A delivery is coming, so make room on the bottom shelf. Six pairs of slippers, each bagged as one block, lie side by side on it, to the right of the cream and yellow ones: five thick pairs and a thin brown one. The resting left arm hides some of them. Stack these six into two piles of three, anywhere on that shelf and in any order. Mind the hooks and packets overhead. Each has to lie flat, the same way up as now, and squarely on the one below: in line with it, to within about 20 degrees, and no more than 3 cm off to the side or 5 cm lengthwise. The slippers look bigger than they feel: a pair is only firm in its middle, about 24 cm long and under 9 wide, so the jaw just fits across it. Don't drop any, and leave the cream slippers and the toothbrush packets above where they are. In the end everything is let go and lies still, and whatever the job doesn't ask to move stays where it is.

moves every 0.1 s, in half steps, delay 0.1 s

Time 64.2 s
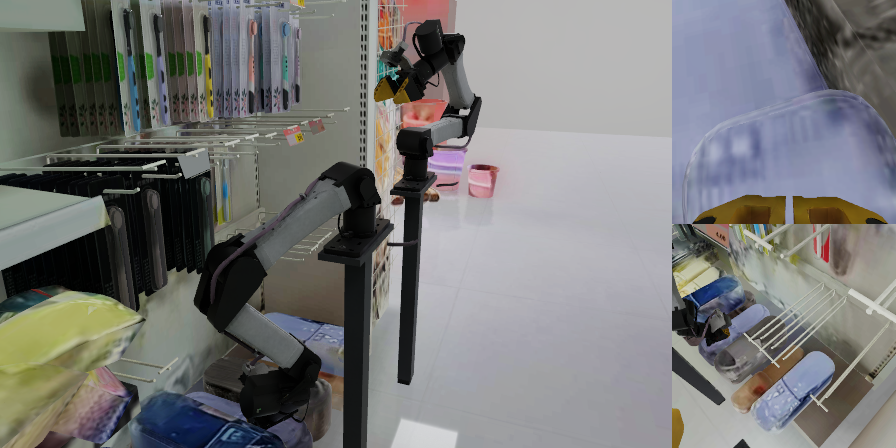C519 R533532583424553463459505591094 L456691476446571546571508570000

L481472436472492494500
L480462442474492495500
L484454460484496498500
L498448487494500498540
L508442501499502497540
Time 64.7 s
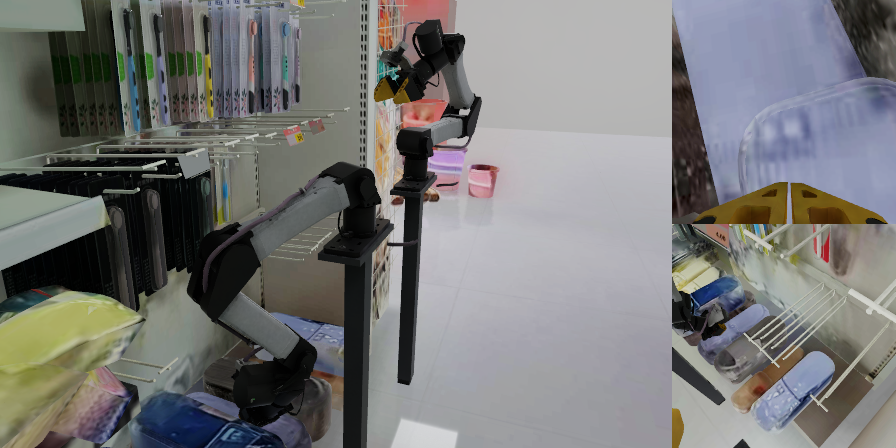C519 R533532583424553463459505591094 L455687470448577536569513571008

L514438509499502496540
L516436514499504491540
L508460507498502493540
L497484501496502499526
L492500493497500501510
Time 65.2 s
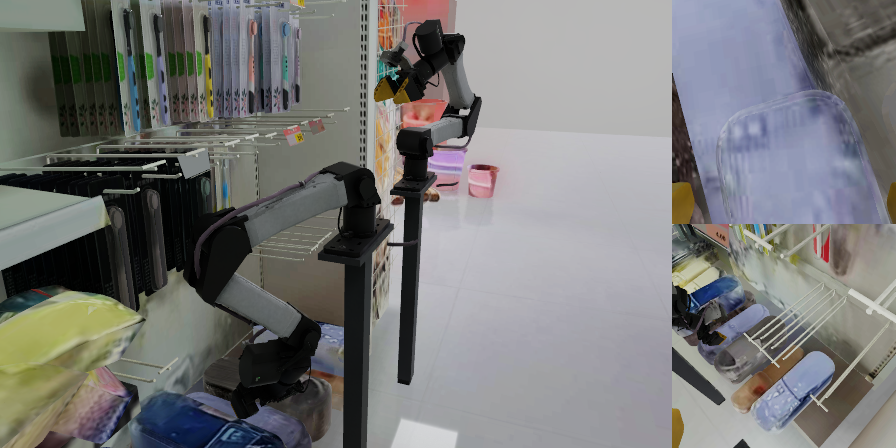C519 R533532583424553463459505591094 L460678474453580538571508570083

L493506495
L495510496
L500516500
L507512505
L509506505
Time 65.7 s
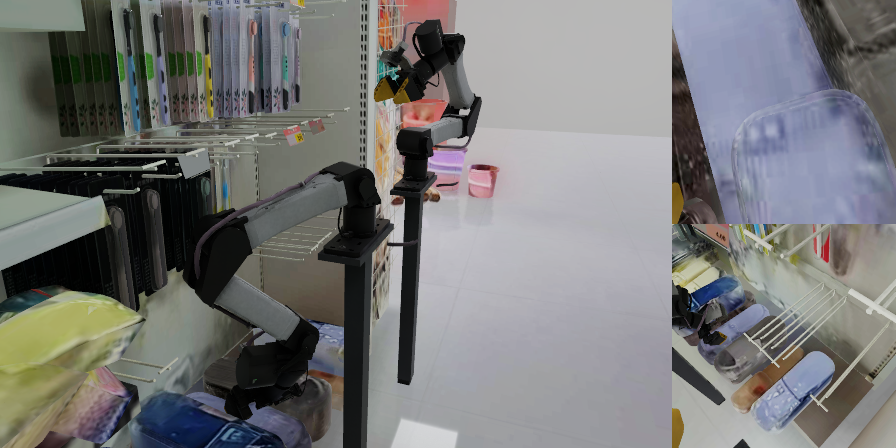C519 R533532583424553463459505591094 L458680473451579536570511570093

L507502505
L505502504
L505502504
L505502504
L505500504
L503500503
hold
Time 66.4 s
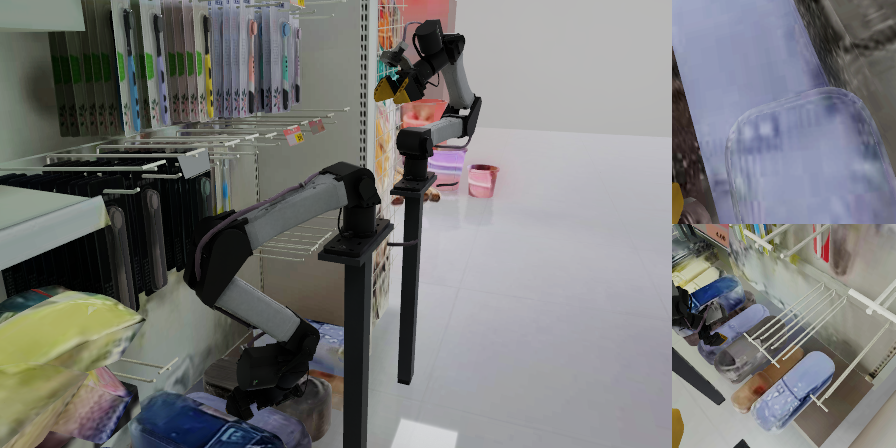C519 R533532583424553463459505591094 L458680473452580537570510570093

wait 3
L509514505
L516530510
L516540510
L507542505
L493534495496500505500
L491528495496500505500
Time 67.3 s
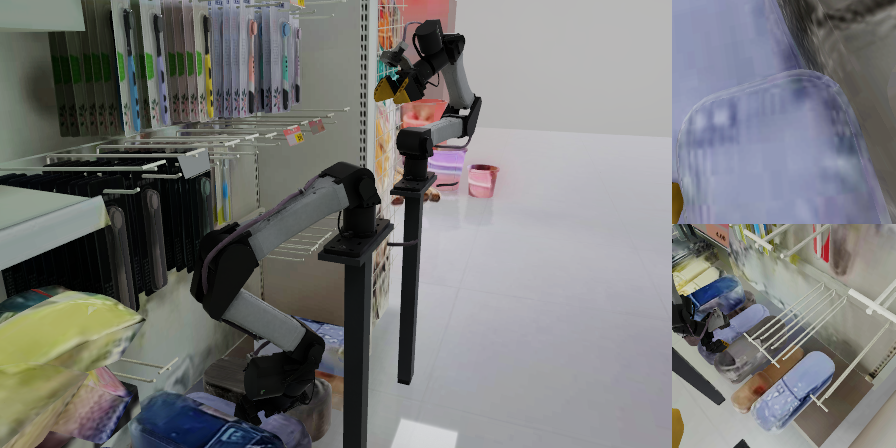C519 R533532583424553463459505591094 L462687475453580537571508570093

L491518495
L488512492496500505500
L481506487495500507500
L478502484495500507500
L473500480495500507500
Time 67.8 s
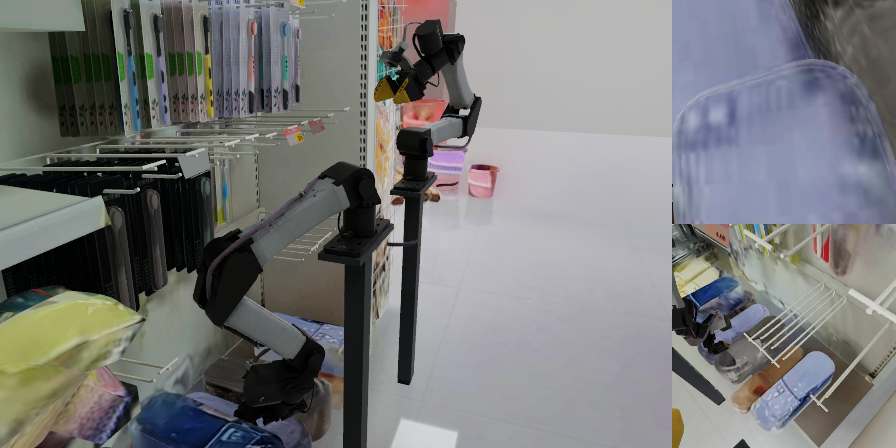C519 R533532583424553463459505591094 L460691474451579536570511570093

L471498479493500508500
L474498482499492504500
L480498484504486499500
L481504487510476495500
L483510488515468493500
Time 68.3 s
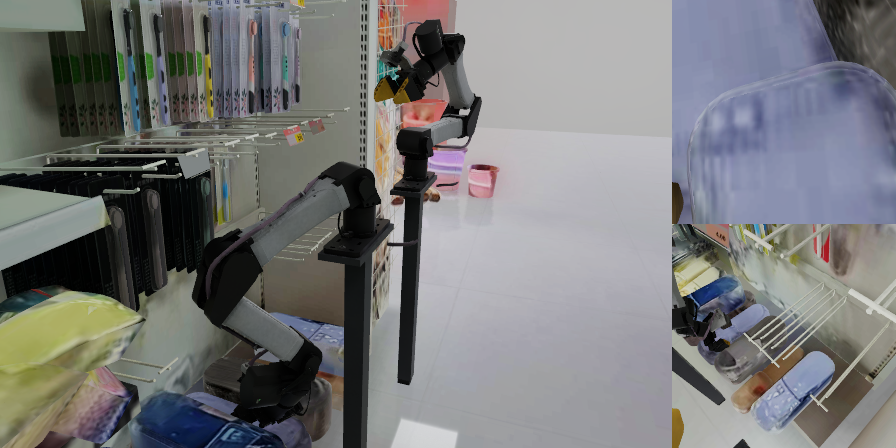C519 R533532583424553463459505591094 L458691473450579535568510573093

L492522493519464490500
L504530499521464488500
L506528502514474490500
L506524502508484494500
L502514501503492499460
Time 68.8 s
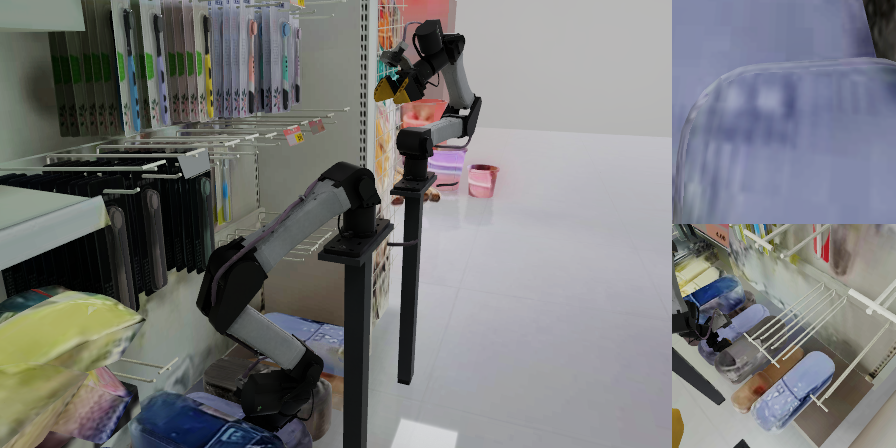C519 R533532583424553463459505591094 L458696473448579534553498585093

L501504498502496501460
L501500498500498500460
L499500497500498500460
L481476487499498504460
L464450475495498507460
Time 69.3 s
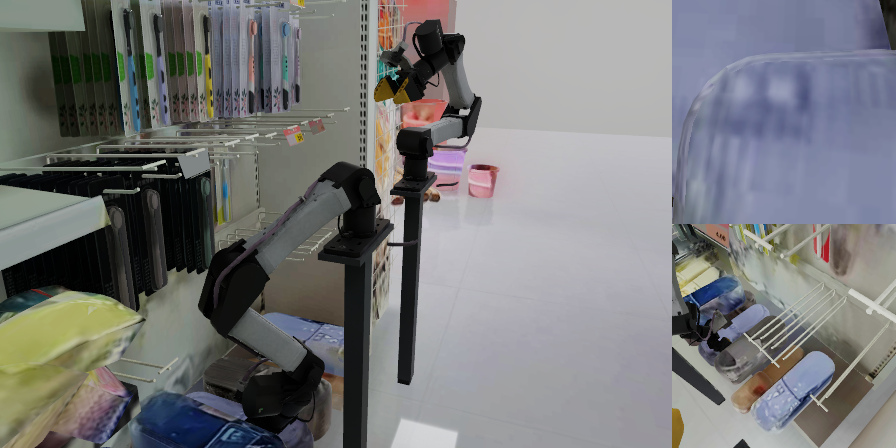C519 R533532583424553463459505591094 L458697473448579534552497585078

L472424471497498508460
L474406465498500512490
L479382458500504517490
L490364452501506520490
L497350450503508522490
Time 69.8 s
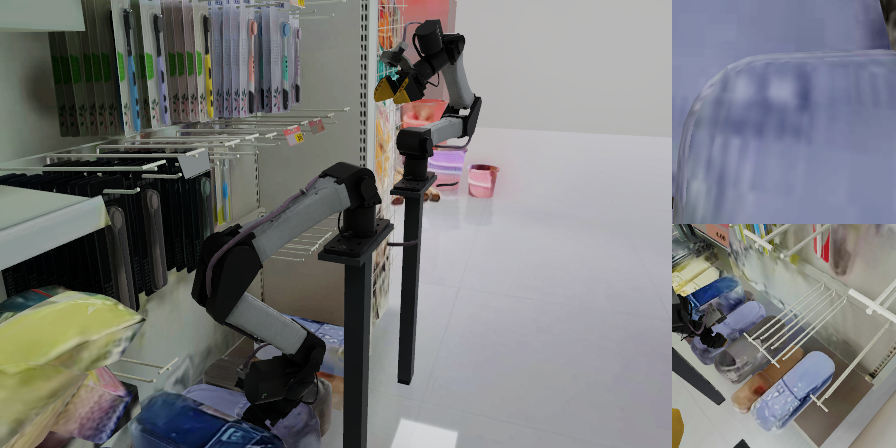C519 R533532583424553463459505591094 L462685470452582532548493587078

L497346450501510526490
L490344450501512526490
L484346450499514527490
L472362448494512528490
L467378450492510527490
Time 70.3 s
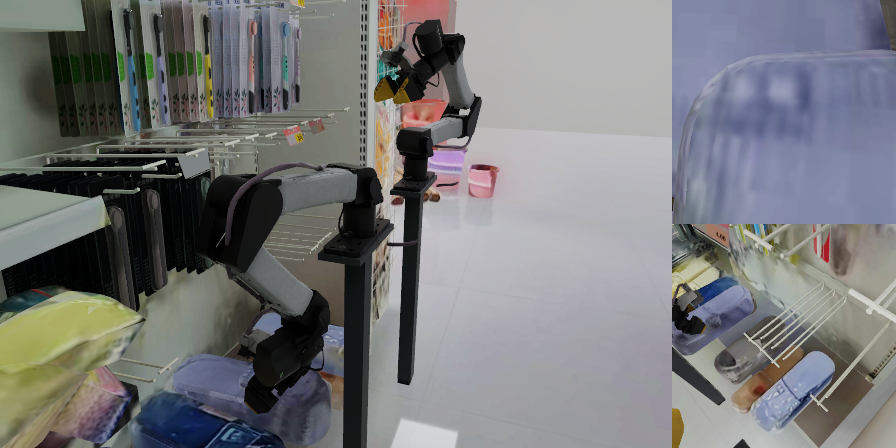C519 R533532583424553463459505591094 L466659461453580536548489587078

L469396457494506523490
L471406462496504522490
L470410459497502520490
L467412454495500520490
L465414449495500520490
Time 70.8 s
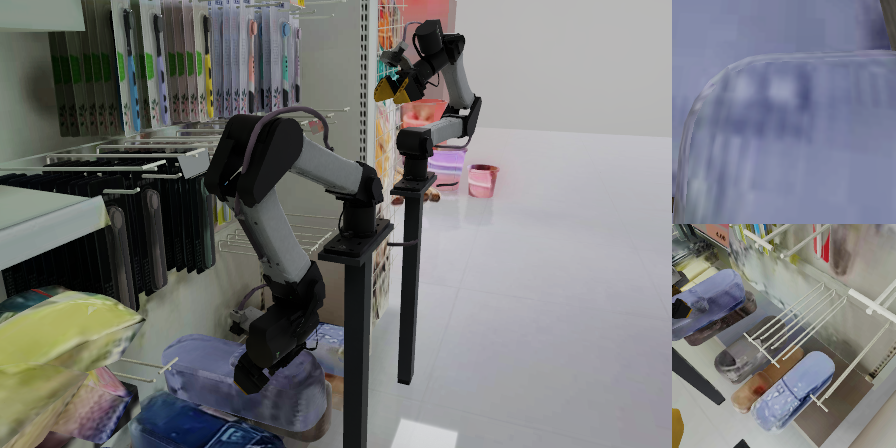C519 R533532583424553463459505591094 L464644454452580536550491586078

L466420447498498516490
L458432434496496516490
L446444413489496517490
L440452402485496518490
L448480413485496518490
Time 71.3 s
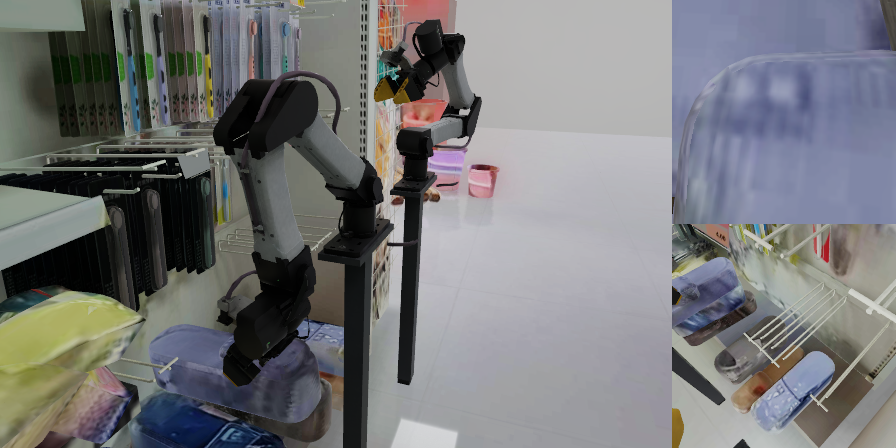C519 R533532583424553463459505591094 L461635446453580537548489587078

L458504432489496517490
L469518451495496515490
L479524469498498512490
L485520482500498511490
L485512482500498513490
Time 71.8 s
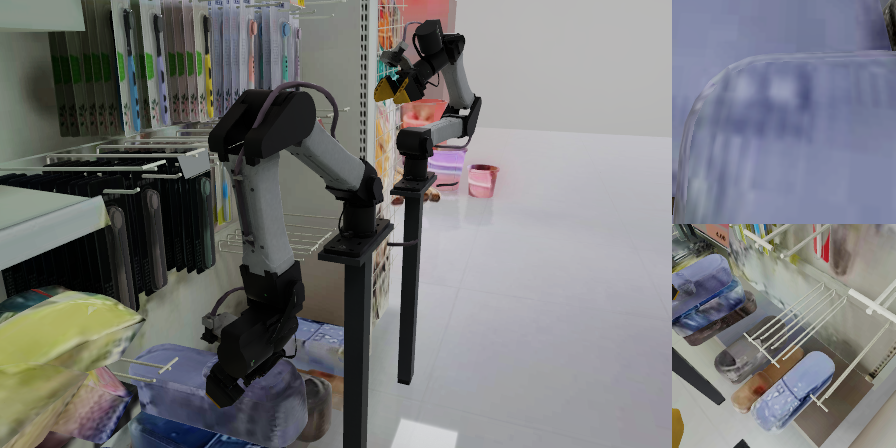C519 R533532583424553463459505591094 L456640437451581532548494588078

L483508483500498513490
L483504483499498515490
L483502483499498515490
L484502486499498515490
L484502486500498513490
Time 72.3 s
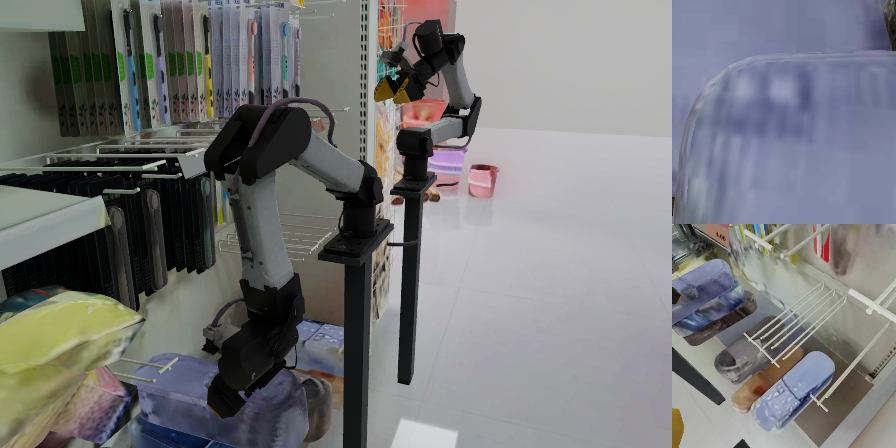C519 R533532583424553463459505591094 L456645437452581533548493588078

L485498484500498513490
L483492483499498515490
L483488483499498515490
L483486483499498515490
L483486483499498515490
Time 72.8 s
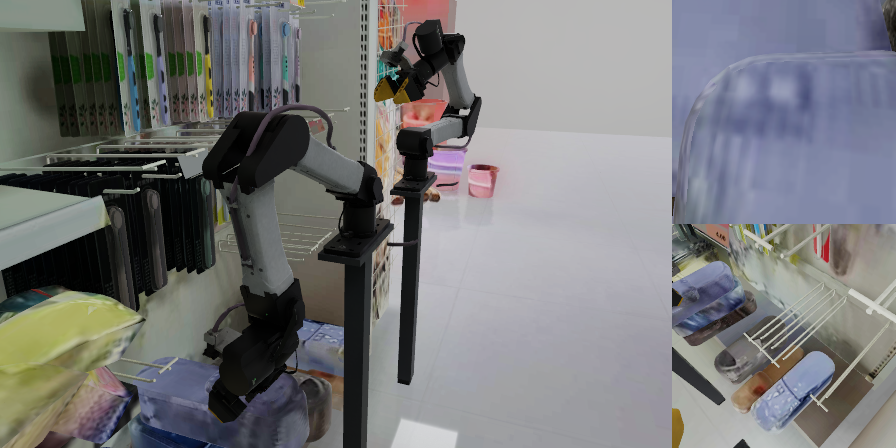C519 R533532583424553463459505591094 L457647438452581533548493588078

L483486483499498515490
L483486488500498513490
L487488493500500511490
L492490499502500507490
L494492498
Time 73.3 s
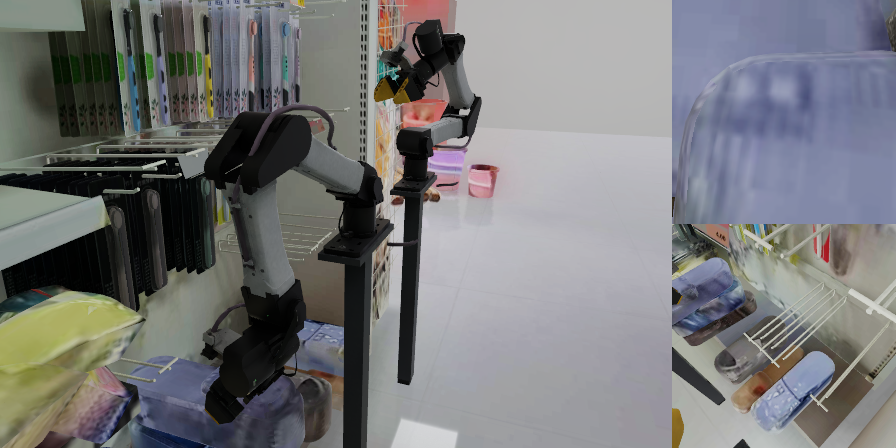C519 R533532583424553463459505591094 L455646436448579532547495588078

L497496497
L497496497
L499498497
L499498496
L499498496
L499498497
L499498497
L499498497
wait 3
R491516478505496491483 L497510503
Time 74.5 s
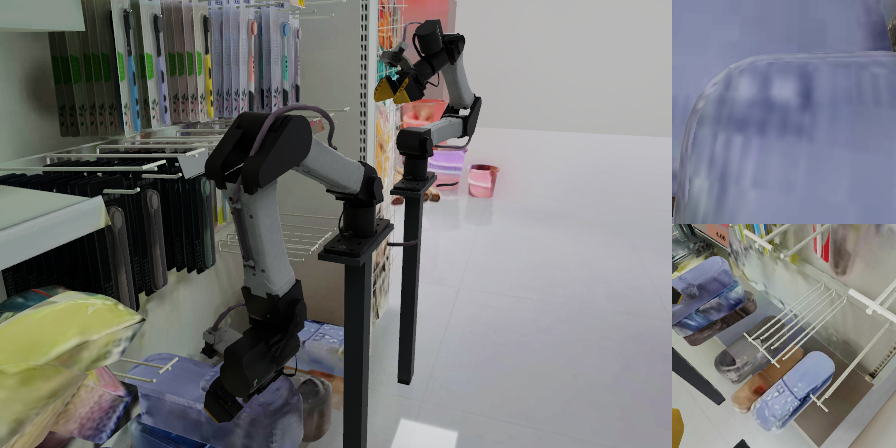C519 R533532583424553463459505591094 L455645436447578533547495588078

R484532456511492483483 L495524507
R479552435516488474492 L497528509
R479564427518486468500 L504532518506500496490
R484562431515486469500 L510532525508500494490
R486562433513488471500 L508528524508500494490
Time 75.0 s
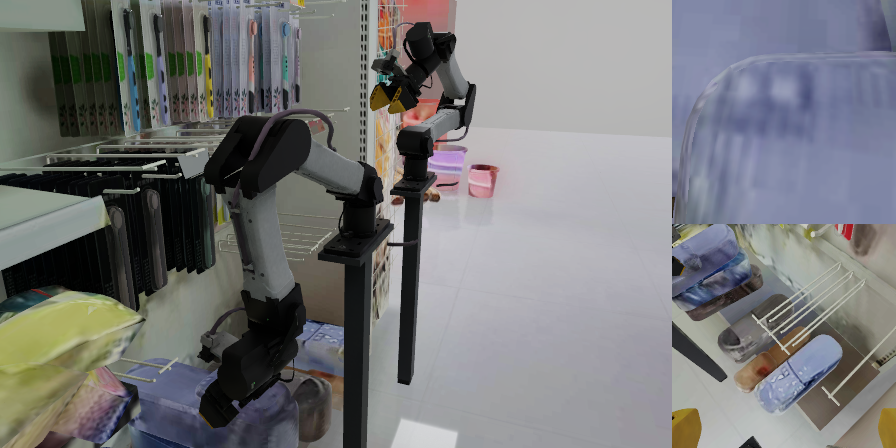C519 R530539574433564462452502588078 L453647434445578529547500588078

R484566437513492471500 L507524522506500494490
R486574438515488469500 L506520519506500496490
R499560451513482475500 L506518519506500496490
R500560453513484477500 L507518522506500494517
R495562449510486478500 L507518522506500494517
